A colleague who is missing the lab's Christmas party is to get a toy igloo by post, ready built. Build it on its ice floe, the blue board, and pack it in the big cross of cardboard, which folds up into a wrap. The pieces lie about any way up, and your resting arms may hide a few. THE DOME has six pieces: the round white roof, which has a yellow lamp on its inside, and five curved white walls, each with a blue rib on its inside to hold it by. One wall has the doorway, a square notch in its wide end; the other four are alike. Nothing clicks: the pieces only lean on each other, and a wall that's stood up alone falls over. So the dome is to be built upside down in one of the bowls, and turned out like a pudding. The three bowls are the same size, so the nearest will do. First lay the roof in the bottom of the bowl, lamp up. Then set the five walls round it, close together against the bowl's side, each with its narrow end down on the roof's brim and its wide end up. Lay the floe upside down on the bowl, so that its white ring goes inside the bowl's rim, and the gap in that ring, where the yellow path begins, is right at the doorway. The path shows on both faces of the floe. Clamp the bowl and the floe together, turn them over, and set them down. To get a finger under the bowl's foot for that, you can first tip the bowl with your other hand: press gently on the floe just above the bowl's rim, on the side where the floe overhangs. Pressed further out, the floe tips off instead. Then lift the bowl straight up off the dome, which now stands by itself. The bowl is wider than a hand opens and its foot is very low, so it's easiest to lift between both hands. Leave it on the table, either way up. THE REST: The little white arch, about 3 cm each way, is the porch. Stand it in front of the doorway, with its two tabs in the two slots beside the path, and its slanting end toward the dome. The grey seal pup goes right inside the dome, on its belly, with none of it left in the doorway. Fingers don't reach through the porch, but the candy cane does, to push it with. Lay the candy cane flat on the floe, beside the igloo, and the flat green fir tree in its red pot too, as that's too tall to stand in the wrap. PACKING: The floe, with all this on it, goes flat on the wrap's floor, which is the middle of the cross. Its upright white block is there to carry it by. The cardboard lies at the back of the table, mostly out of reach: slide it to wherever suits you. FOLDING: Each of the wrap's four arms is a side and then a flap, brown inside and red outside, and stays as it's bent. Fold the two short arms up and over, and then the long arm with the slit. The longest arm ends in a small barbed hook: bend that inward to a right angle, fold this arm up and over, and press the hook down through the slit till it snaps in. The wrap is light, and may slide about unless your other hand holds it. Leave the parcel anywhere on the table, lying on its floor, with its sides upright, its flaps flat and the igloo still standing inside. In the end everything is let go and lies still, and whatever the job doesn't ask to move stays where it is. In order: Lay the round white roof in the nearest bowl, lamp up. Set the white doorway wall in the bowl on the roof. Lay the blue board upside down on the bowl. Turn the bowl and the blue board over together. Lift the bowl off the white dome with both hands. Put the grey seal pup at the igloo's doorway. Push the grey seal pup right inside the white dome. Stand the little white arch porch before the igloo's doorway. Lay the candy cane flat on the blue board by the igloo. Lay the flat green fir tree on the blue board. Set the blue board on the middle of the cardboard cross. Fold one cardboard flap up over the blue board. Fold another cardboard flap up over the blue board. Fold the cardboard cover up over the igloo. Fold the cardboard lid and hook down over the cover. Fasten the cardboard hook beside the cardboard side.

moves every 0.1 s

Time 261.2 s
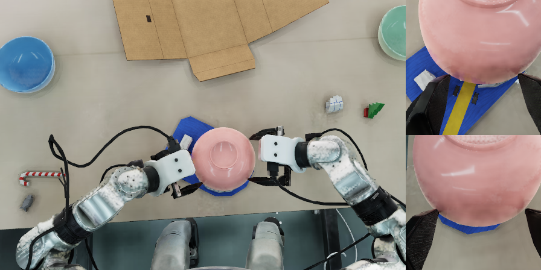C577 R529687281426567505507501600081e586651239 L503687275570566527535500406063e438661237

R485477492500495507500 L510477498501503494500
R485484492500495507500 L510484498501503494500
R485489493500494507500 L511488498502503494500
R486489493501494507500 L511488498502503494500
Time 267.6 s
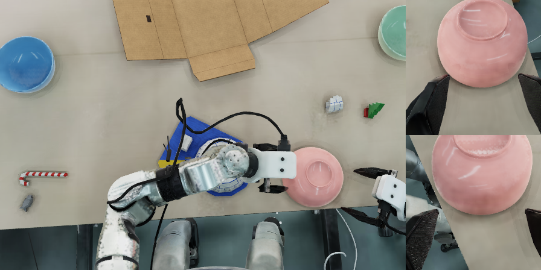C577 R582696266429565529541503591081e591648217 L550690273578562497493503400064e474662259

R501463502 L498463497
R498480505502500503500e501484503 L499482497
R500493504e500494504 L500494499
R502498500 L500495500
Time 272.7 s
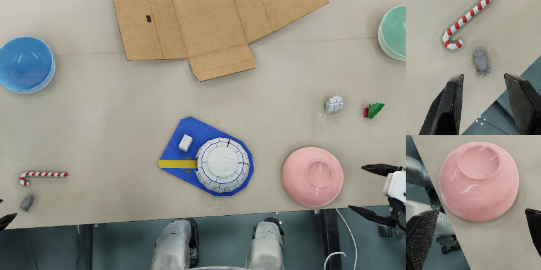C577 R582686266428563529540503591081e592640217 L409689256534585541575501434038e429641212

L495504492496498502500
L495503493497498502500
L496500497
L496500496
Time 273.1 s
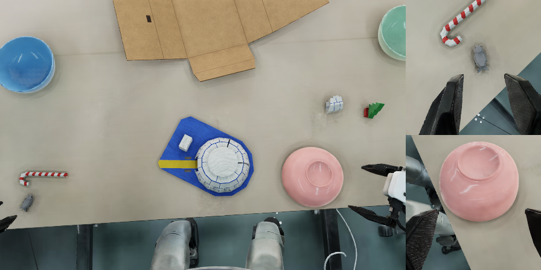C577 R582686266428563529540503591081e592640217 L409689255534585540576501435038e429640211

L496501496497499501500
L496501496497499501500
L495503493496499502500
L495504490495498502500
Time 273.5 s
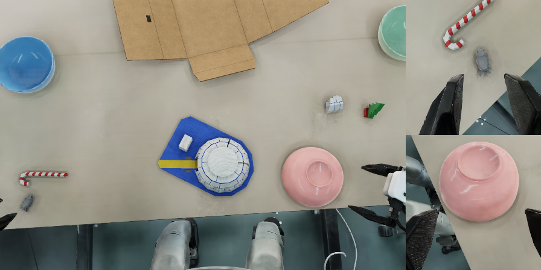C577 R582686266428563529540503591081e592640217 L409689256534585541576501435038e429641212

L495503492496499502500
L496501496
L496500496
L495503492496498502500
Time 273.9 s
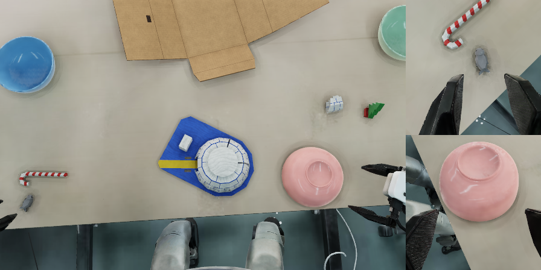C577 R582686266428563529540503591081e592640217 L409689255534585540576501434038e429641212

L495502493496499501500
L496500497
L495502493496498502500
L495506489495498502500
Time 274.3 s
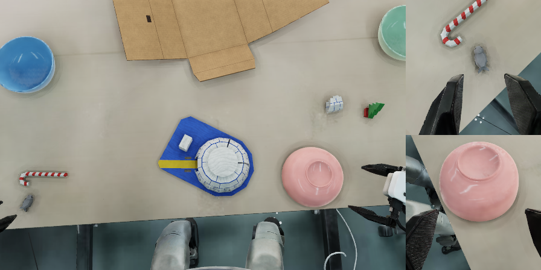C577 R582686266428563529540503591081e592640217 L409690255534586539576500435038e429641212

L497501495498499502500
L496499499
L496500496
L496500497
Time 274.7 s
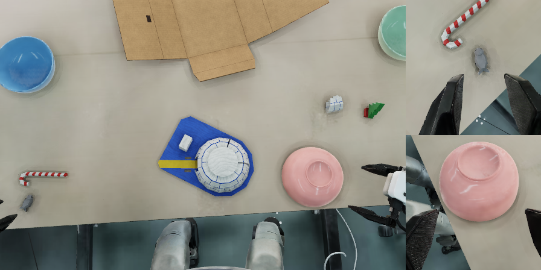C577 R582686266428563529540503591081e592640217 L409689256534585541575501434038e429640211

L495502494496498501500
L495502494496499501500
L495503493496498502500
L495504490495498502500
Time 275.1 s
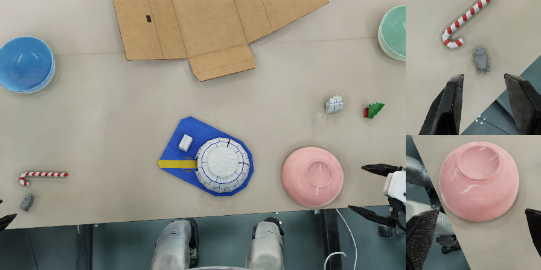C577 R582686266428563529540503591081e592640217 L409690255534585540576500435038e429641212

L496502494497499502500
L496498499
L496500497
L495501495497499502500
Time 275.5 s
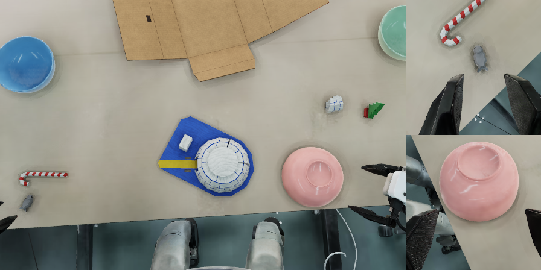C577 R582686266428563529540503591081e592640217 L409689255534585540576501435038e429640211

L496500496498499501500
L496501495497499501500
L495503493496499502500
L495503493496499502500
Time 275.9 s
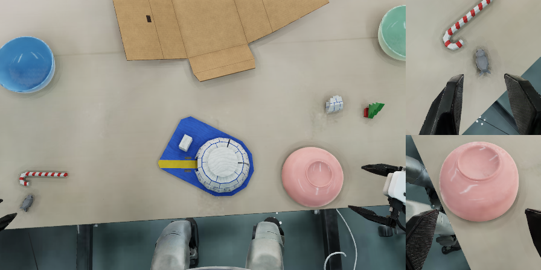C577 R582686266428563529540503591081e592640217 L409689256534585541576502434038e429641212

L495503492496498502500
L495502493496498502500
L496501494497499501500
L496499497
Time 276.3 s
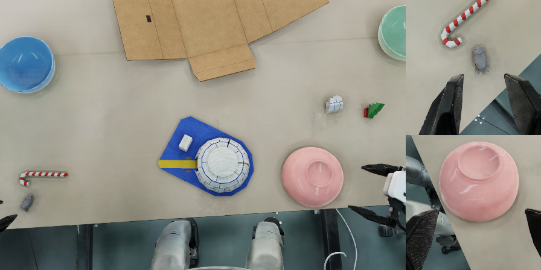C577 R582686266428563529540503591081e592640217 L409689256534585541576501435038e429640212

L495501495497499502500
L496504492496499502500
L496503493496499502500
L496502494497499502500
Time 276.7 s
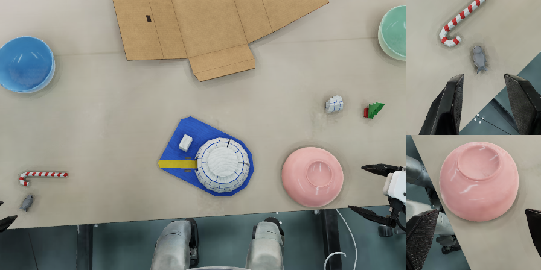C577 R582686266428563529540503591081e592640217 L409689255534585540576500435038e429640212

L495501496498499502500
L496501496498499502500
L496501495497499502500
L496502493496499501500
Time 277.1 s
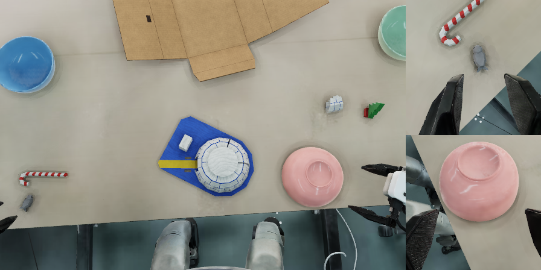C577 R582686266428563529540503591081e592640217 L409689255534585540575501434038e429640211

L496500496
L495501495497498502500
L495504491496498502500
L496502494497499502500
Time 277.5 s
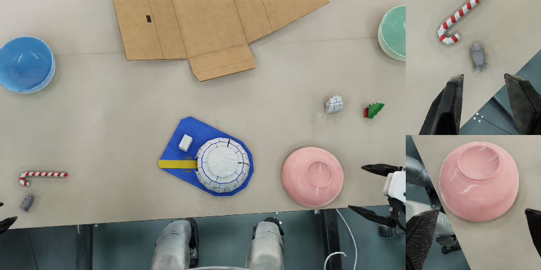C577 R582686266428563529540503591081e592640217 L409690255534585539576500435038e429640211

L496499498
L496500497
L496501495497499502500
L495501495497499502500
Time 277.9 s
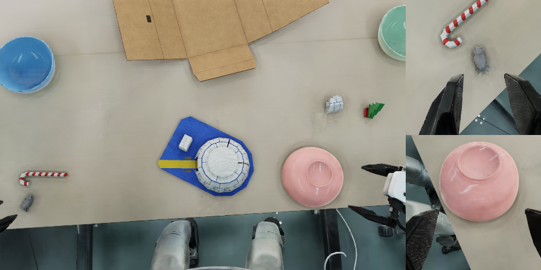C577 R582686266428563529540503591081e592640217 L409689255534585540576501434038e429640211

L495501495497499502500
L495501495497499502500
L497512494495492502500
L499520496495486502500
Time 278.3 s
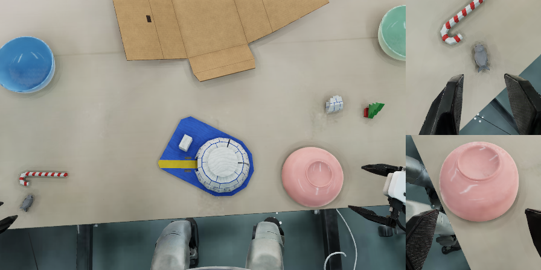C577 R582686266428563529540503591081e592640217 L409692254531586540579500438038e429640211

L502522502496483501500
L502517507498484502500
L500514502497488502500
L499513499497492501500
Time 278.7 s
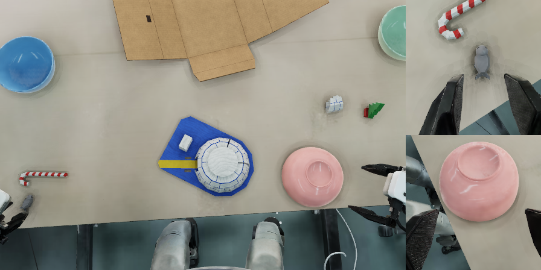C577 R582686266428563529540503591081e592640217 L410697257524587544587500451038e429639209

L498511500498495501500
L498514496496496501500
L497512492495497502500
L496511492495498502500
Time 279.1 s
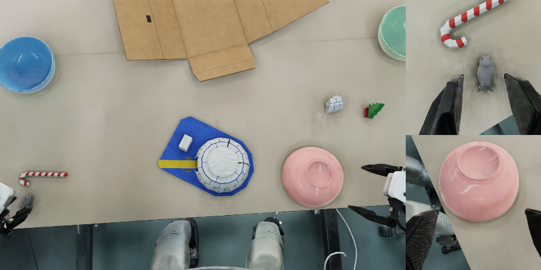C577 R582686266428563529540503591081e592640217 L411699260523586546589500454038e429640210

L497511493496498502500
L496511493496498502500
L495511492495499502500
L496510493496499502500
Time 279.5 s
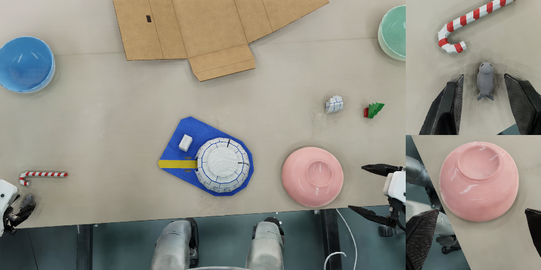C577 R582686266428563529540503591081e592640217 L412701261523585546589501454038e429642210

L494509491495499502500
L494508489495499502500
L494506490495499502462
L494505490496498502462
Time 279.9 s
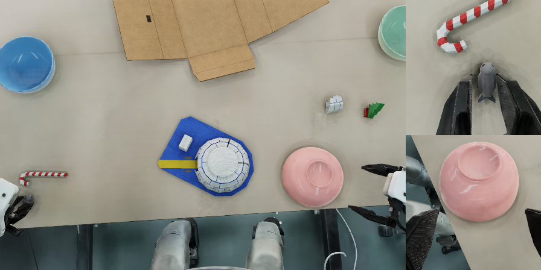C577 R582686266428563529540503591081e592640217 L412702261523586546589500454019e429643210

L494505490496498502478
L495504491496499502486
L495504491496499502486
L495504490496499502486
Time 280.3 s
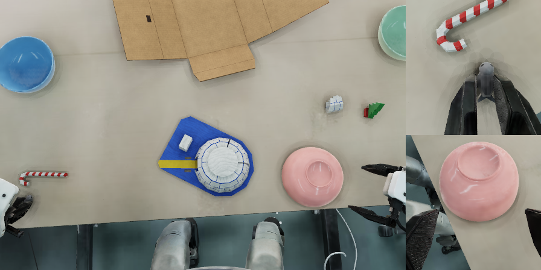C577 R582686266428563529540503591081e592640217 L412702261523586546589501454015e429643210

L495504491496499502490
L495504491496499501490
L495504491495499501490
L494504491496498502490
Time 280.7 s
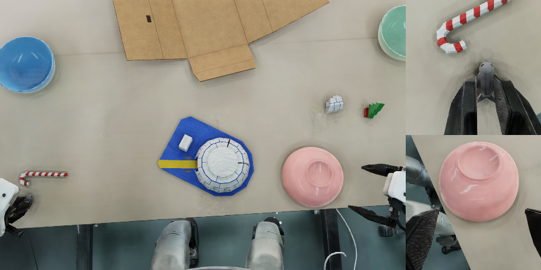C577 R582686266428563529540503591081e592640217 L412702261523586546589500454015e429643210

L494505490496498502490
L494504491496499502490
L494504491496499502490
L494504490496499502490
